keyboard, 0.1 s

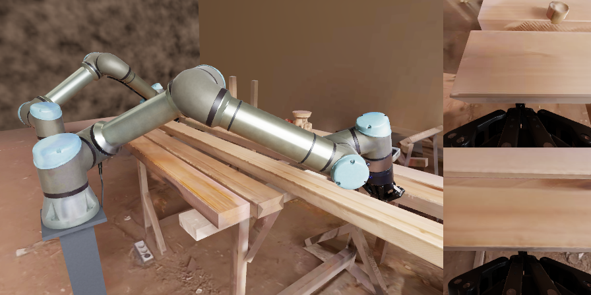R 503 452 738, 41 88 24, 57 -4 -82, 1. L -323 514 1937, 41 88 24, 57 -4 -82, 1. Camera 463, 0 34 94, 100 0 0

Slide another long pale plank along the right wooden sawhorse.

R> r1 x1 L> d1 x1
